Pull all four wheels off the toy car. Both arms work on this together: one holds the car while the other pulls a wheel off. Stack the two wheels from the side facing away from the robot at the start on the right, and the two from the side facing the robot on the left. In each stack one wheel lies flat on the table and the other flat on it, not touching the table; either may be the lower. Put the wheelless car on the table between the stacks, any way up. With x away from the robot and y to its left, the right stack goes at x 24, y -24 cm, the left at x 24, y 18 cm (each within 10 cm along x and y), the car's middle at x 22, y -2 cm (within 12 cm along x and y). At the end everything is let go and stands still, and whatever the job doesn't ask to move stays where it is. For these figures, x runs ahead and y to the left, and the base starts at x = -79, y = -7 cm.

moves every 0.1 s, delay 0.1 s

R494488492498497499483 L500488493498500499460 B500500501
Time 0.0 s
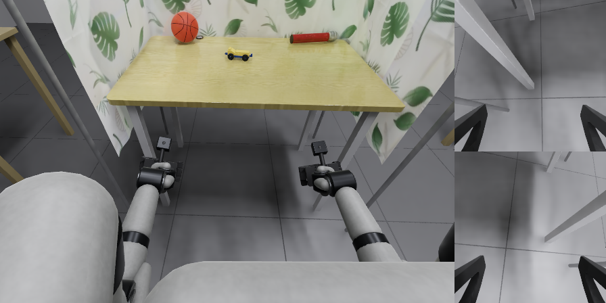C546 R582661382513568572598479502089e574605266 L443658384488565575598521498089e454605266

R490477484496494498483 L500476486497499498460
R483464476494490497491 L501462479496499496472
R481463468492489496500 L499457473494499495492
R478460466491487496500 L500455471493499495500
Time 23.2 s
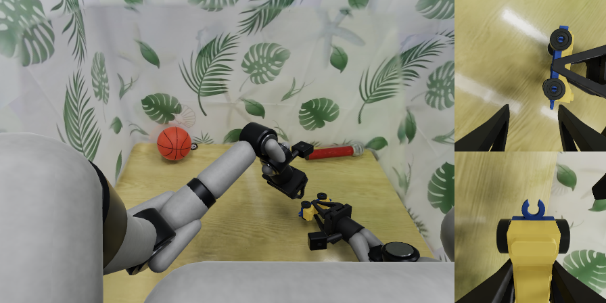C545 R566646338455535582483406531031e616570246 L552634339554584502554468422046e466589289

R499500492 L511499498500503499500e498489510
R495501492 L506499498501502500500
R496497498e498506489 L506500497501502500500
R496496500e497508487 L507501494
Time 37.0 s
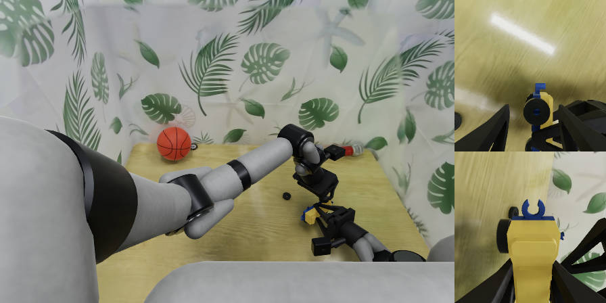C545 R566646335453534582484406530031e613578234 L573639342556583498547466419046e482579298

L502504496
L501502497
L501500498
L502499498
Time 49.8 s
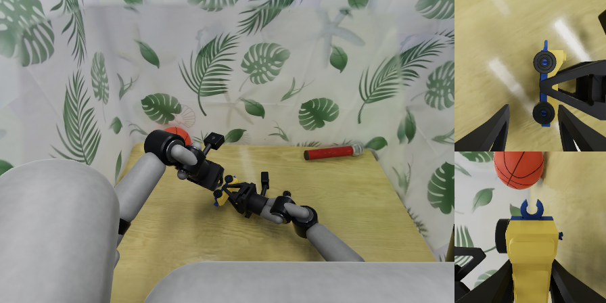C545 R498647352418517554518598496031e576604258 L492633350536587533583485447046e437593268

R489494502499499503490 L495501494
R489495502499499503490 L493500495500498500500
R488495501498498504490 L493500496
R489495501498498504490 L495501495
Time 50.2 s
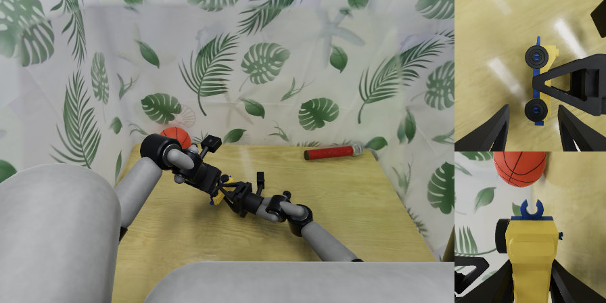C545 R494647353416516553514599493031e574604260 L490634348536587533584485448046e437593265

R493494501 L497499497
R495494500 L498497499
R496495499 L498497500
R496495499 L498497500
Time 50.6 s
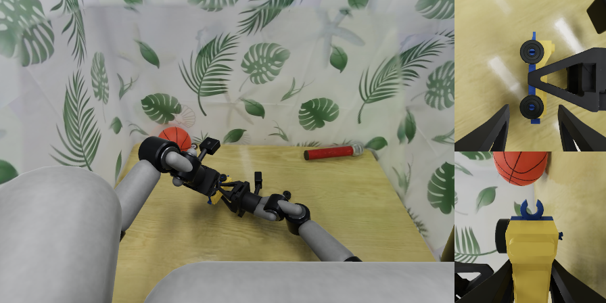C545 R493647354416515552513599492031e573604261 L490634347536587533584485448046e436594264

R496495499 L498497500
R498496500 L498497500
R499497501 L499498500
R499497500
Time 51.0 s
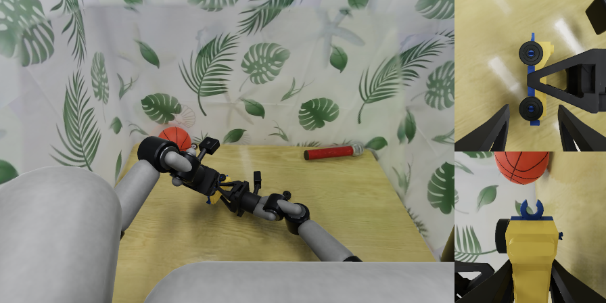C545 R493646353416514552512599493031e573604261 L489634347536587533584485448046e436594264

hold
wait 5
L500503500
L500507500
L499509501
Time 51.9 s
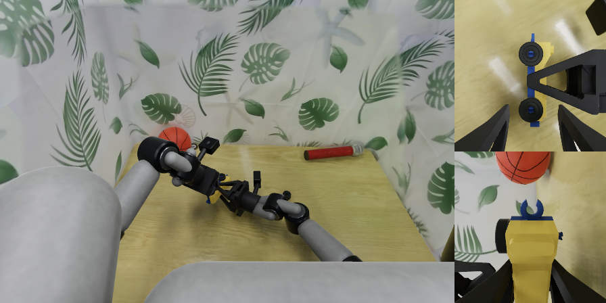C545 R492646354416514552512599493031e573604261 L489634348536587534584485449046e436594264

L499510499
L500509499
L501508500
L500509499
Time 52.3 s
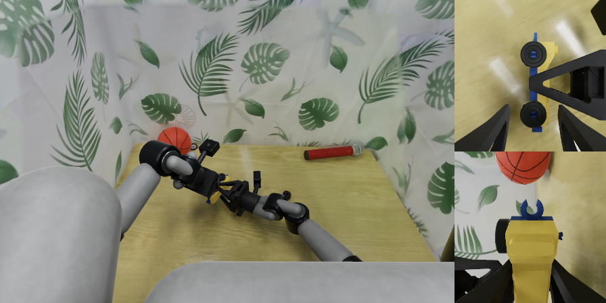C545 R492646354416514552512599493031e573604261 L489637348536587535585486449046e435593264

L499505499
L499503499
hold
hold
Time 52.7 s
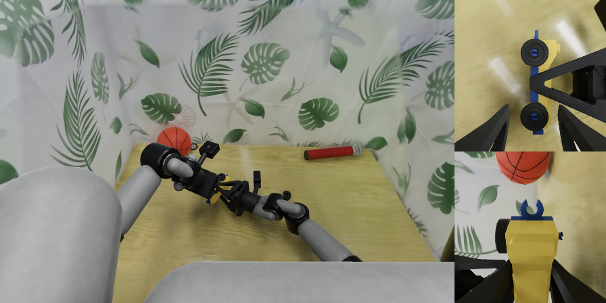C545 R492646354416514552512599493031e573604261 L489638348536587535585486449046e435593264

L500504498
L500507497
L500505497
L500503498
hold
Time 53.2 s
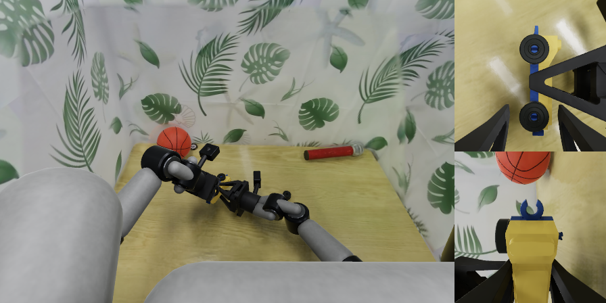C545 R492646354416514552512599493031e573604261 L489640347536587534585486449046e435593263

hold
hold
L499500499500501501464
L499499499500500501464
L500497500500500500477
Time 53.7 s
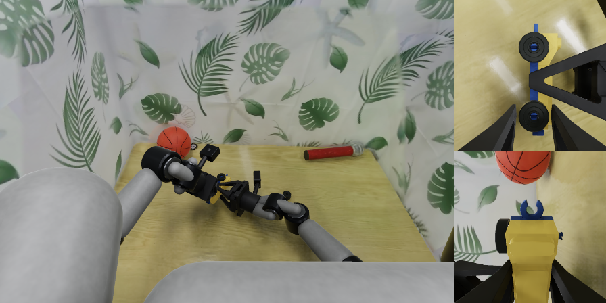C545 R492646353416514552512599493031e573604261 L489641347535587534584486448029e435593263

L500497501500500500485
L499493500500500500485
L498488501500500500485
L497482501
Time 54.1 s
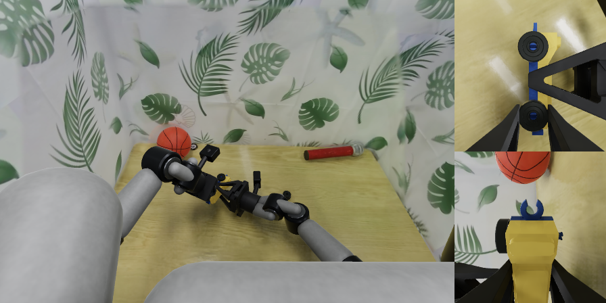C545 R492646353415514551512599493031e573604261 L489640347535587533584486448026e435593263

R502500502 L498477502
R502500501 L500482502
R502500501 L501491502
L500496501
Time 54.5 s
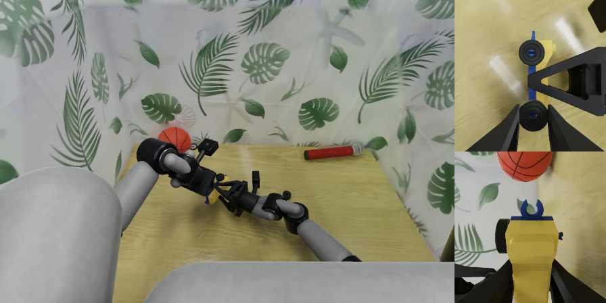C545 R492645353415513551511599493031e573604261 L488635347535588533584486448026e435593264

L500497500
L500497500
L500497500
L500497500
L500497500
L500497501
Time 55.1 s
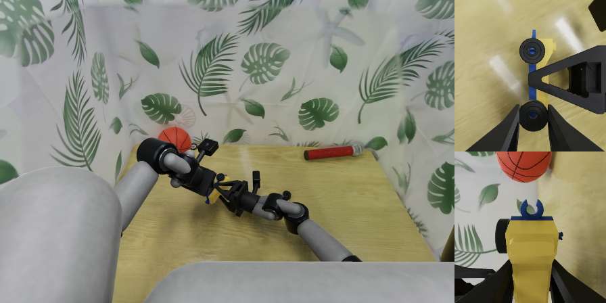C545 R492645353415514551511599493031e573604261 L488635347535588533584486448026e435593264

L500497501
L500498500
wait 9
L500498501
hold
hold
hold
L492502509501500501490
L484506519501500503490
L476510526502500504490
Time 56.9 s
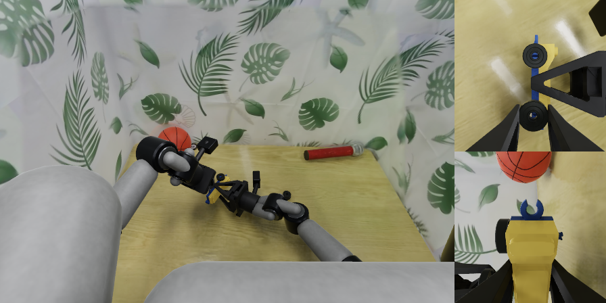C545 R492645353415514551511599493031e573604261 L487635350535587534585486448026e434592265

L476511527502500504490
L478510523502500504490
L482516519502500504490
L485523518502500504490
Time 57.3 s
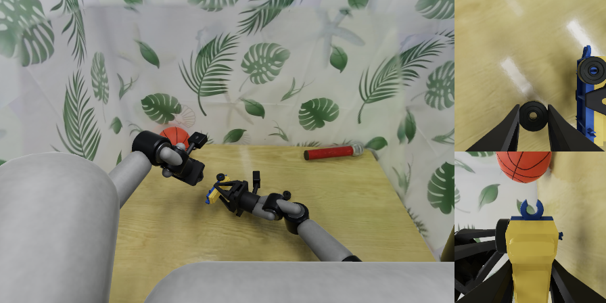C545 R492645353415514551511599493031e573604261 L478640360530588538586493449026e431586270

L487523513501500503490
L492525509501500502490
L496525508501501502490
L498526504
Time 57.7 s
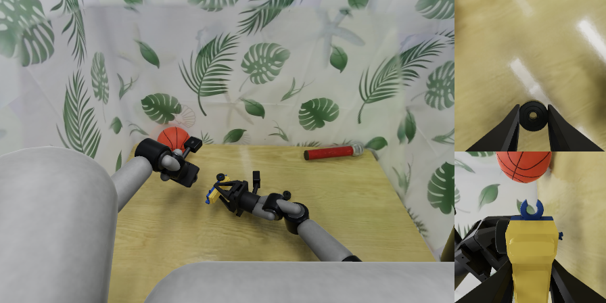C545 R492645353415514551511599493031e573604261 L472650365525588540586498450026e432585273

L499520503500501501490
L500514503
L502512502
L501512500
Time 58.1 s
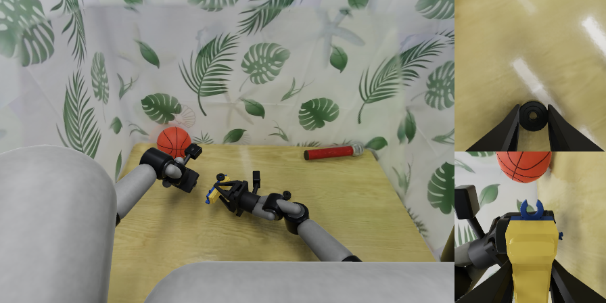C545 R492645353415514551511599493031e573604261 L471658366524588540587499450026e434586274

L502509500500501501490
L502508500
L502507500
L500506500
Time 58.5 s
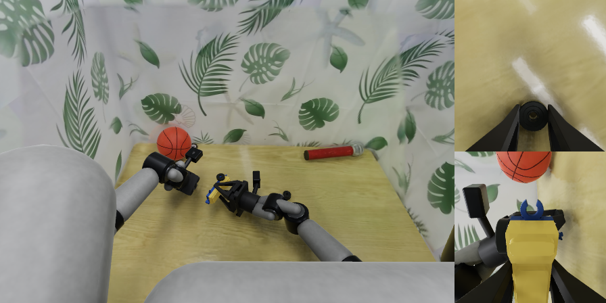C545 R492645353415514551511599493031e573604261 L471662367523588540587500450026e435587274

L501506500
L503506499
L503504499
L503501499
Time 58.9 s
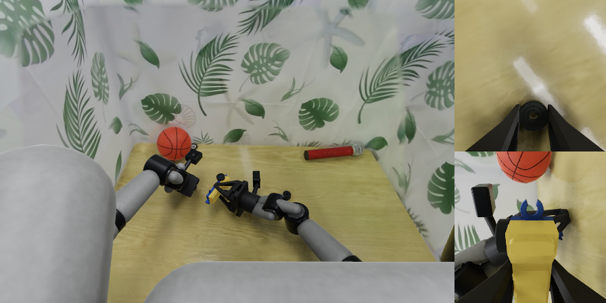C545 R492645353415514551511599493031e573604261 L471664367523588541587500450026e436587275

L502501498
L502501498
L502501499
L502500499
hold
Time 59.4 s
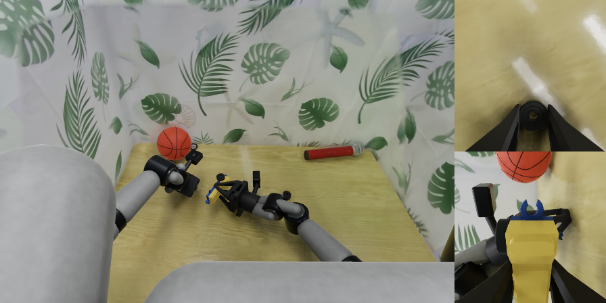C545 R492645353415514551511599493031e573604261 L471664367523588540586500450026e436587275

hold
hold
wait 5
L500497499500500500522
L500495500500500500522
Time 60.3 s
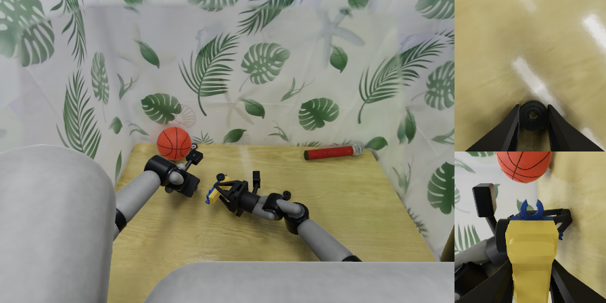C545 R492645353415514551511599493031e573604261 L471664367523589540586500449027e436587275

L502484499500500499518
L504472499
L505458499499499498500
L503449500499499498500
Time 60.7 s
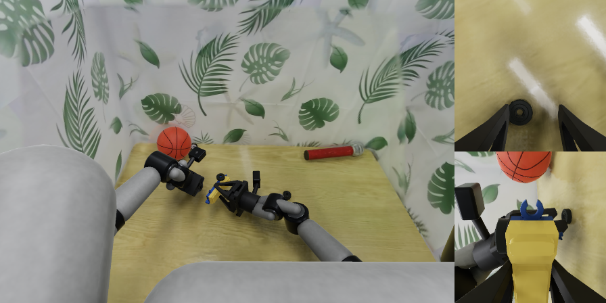C545 R492645353415514551511599493031e573604261 L475658365527588538585497448046e435586274

L511447500500500497500
L518451498499499497500
L525467495498499497500
L532477495499500496500
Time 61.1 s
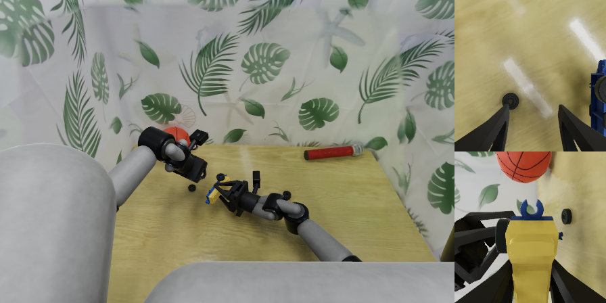C545 R492645353415514551511599493031e573604261 L480640364530588536585492448046e434585275

L531483494499500497500
L527487494498500497500
L523490495
L519491496499500498500
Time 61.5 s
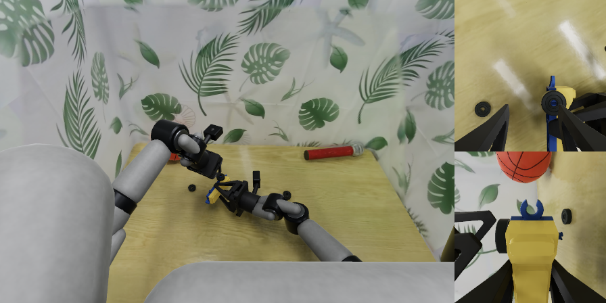C545 R492645353415514551511599493031e573604261 L493634362534588534585487448046e440589277

L512493497
L504500499
L500506499
L499508499
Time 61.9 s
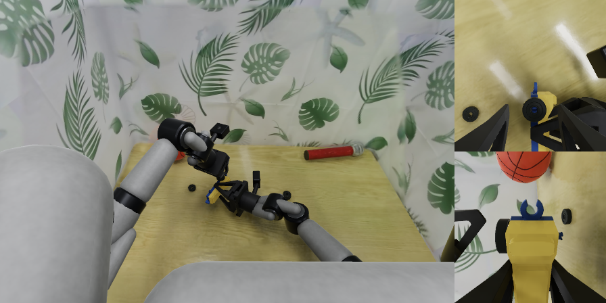C545 R492645353415514551511599493031e573604261 L497633361536587534584485448046e443590277

L498509499
L497507500
L498506500
L498507499
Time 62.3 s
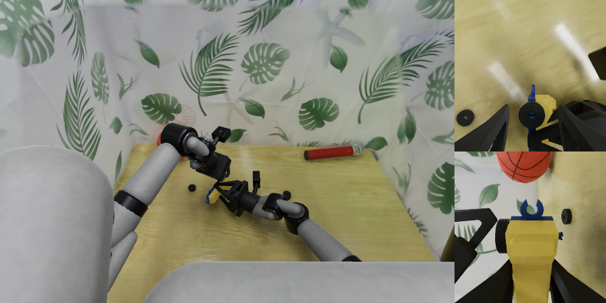C545 R492645353415514551511599493031e573604261 L497636361536587534584485448046e443591277

L497505499
L497503499
L497500500
L497500500
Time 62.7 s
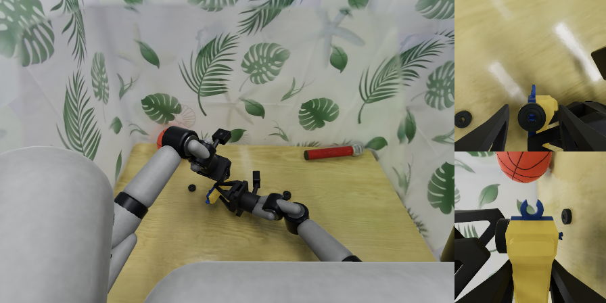C545 R492645353415514551511599493031e573604261 L497638361536587534584485448046e443591276

L497500500
L497500500
L497499500
L498499500
hold
hold
L499498500
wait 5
L500499500500500500464
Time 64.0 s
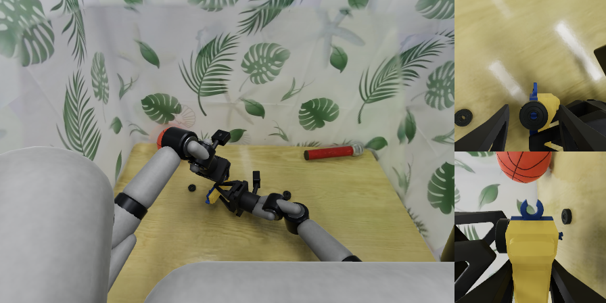C545 R492645353415514551511599493031e573604261 L497639361536587534584485448046e443591276

L501500500500500500464
L500500500500500500477
L500498501501500500485
L499494501501500500485
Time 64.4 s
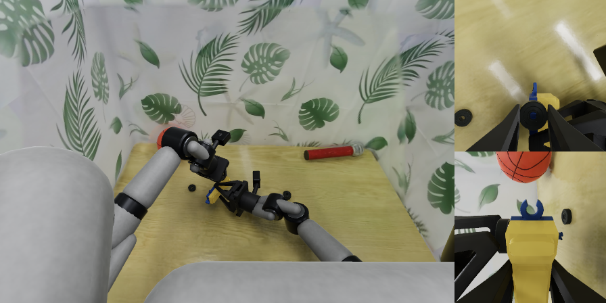C545 R492645353415514551511599493031e573604261 L497639360536587534584485448026e443591276

L498489501500500500485
L498483501
L498478501
L500484502
L501492502
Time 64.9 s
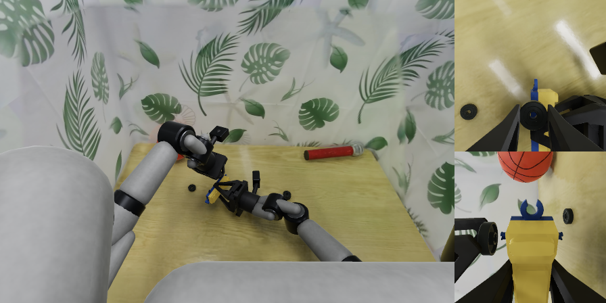C545 R492645353415513551511599493031e573604261 L495635360535588533584486448026e442591277

L502496500
L502497500
L502497500
L502497500
L501497500
L501497500
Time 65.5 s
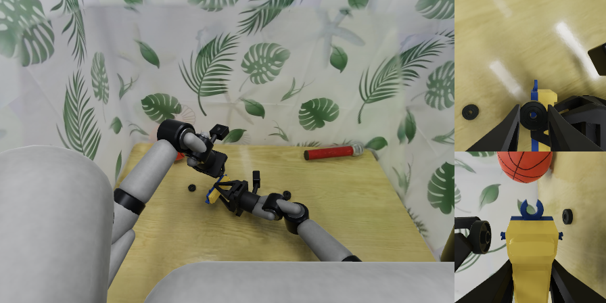C545 R492645353415513551511599493031e573604261 L496634361536587533584485448026e442590277

L501498500
L500498501
L500498501
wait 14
L488502503501499502490
L475506506502499503490
R501499500501498497490 L466510507502499504490
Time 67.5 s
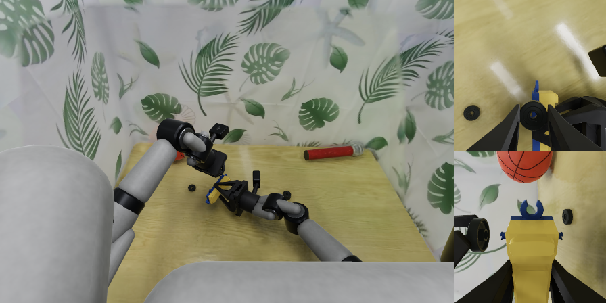C545 R492645353415513551511599493031e573604261 L494634361535587534584486448026e441590277

R503499499501497495490 L460514508502499505490
R504499500502496495490 L465512507502499504490
R504497499503492492490 L469517507502499505490
R506498497503489488490 L472523506502499505490
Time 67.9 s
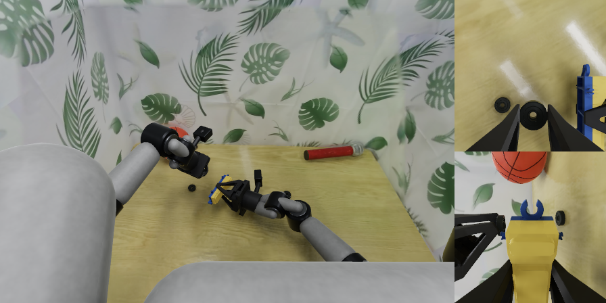C545 R494646353415518549518598494031e574603262 L481639365531587538586492449026e434585275

R507498499502492490490 L481519502501500504490
R507498499503491489490 L486521501501500503490
R507500496503487486490 L490528502501500503490
R511499498504486484490 L490530499
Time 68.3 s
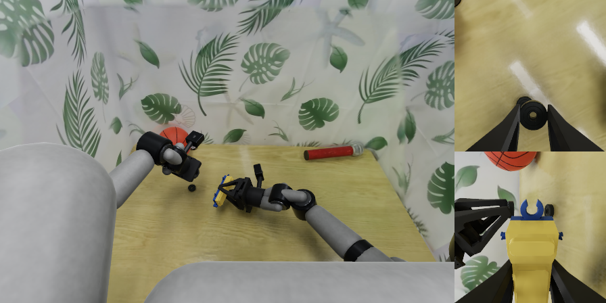C545 R496647352413530538533594500031e578599267 L473646367525588541586498450026e432584275

R513497502505487484490 L496524498500500501490
R512501498504486484490 L500516500
R512502497503486483490 L500514499
R514501499503487483490 L502512498
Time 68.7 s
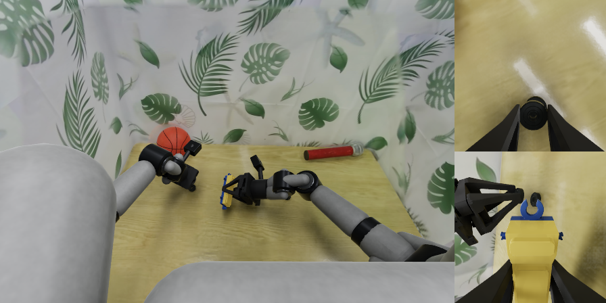C545 R500648352415547524551585513031e582593275 L471655368523588542587500450026e434585274

R513500499504487483490 L502510498
R513501499504486483490 L502508498
R513502498503486484490 L501506498
R513501500503487484490 L501505498
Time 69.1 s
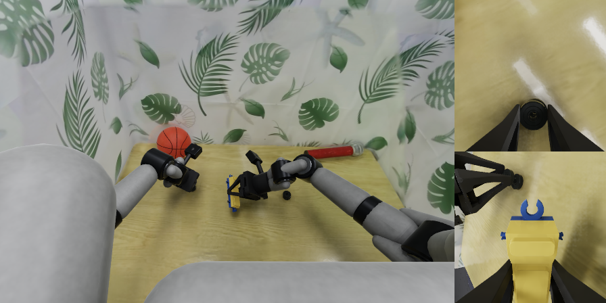C545 R505649350425565512566570528031e584586282 L471658368523588542587500450026e435586275

R512500500503487484490 L501505498
R508501500504487484490 L501504498
R507502501504487484490 L501502498
R506503500503487484490 L501501498
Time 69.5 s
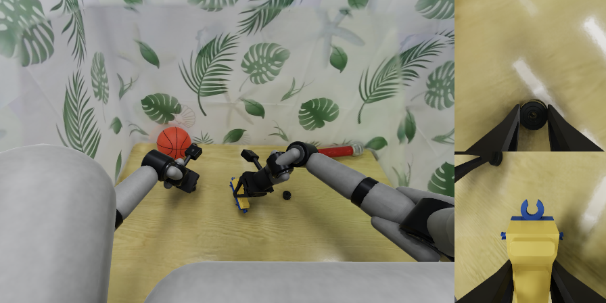C545 R510652350443582503574550545031e582580289 L471659368524588541587500450026e435586275

R505503501503487484490 L501501498
R504503501504486484490 L501501498
R503503500503486485490
R504503500503487485490
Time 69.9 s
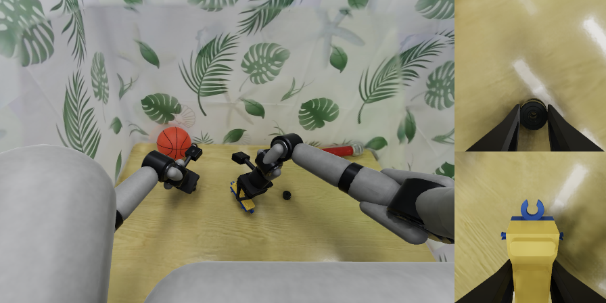C545 R512655349461592499574533559031e577575295 L471660367524588541587500450026e435586274

R505503501503487484490
R504503500503487484490
R503502500503487484490
R503504501503488486490
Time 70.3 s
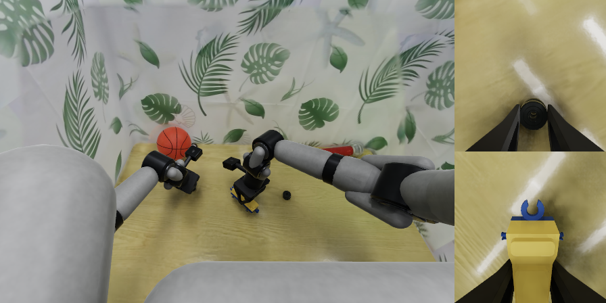C545 R515658349486599499566511574031e569570300 L471660367524588541587500450026e435586274

R503506501502489487490
R502503500501494492490
R500502500500497496490
R501504501
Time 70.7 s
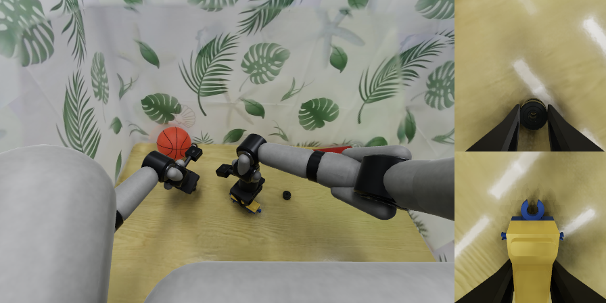C545 R516661349497600500560502580031e563568302 L471660367524588541587500450026e435586274

R502506500500498498490
R500505500
R499503499500498499490
R499503499
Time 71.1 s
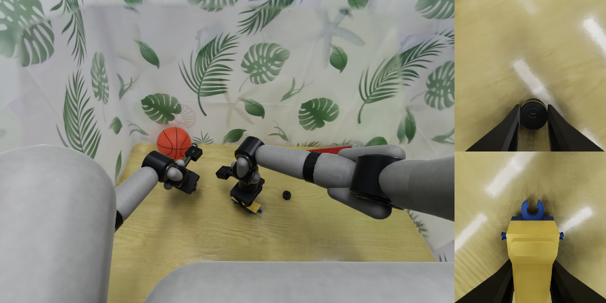C545 R517663350499600500558500581031e561568302 L471660367524588541587500450026e435586274

R499505498
R499503499
R500501498
hold
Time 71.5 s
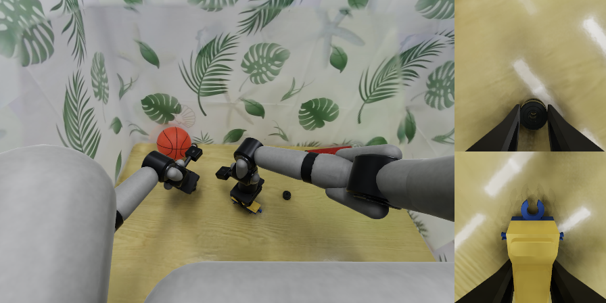C545 R517664350500600501558499582031e560568302 L471660367524588541587500450026e435586274

hold
hold
hold
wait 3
R499498500500500500530 L500498500500500500522
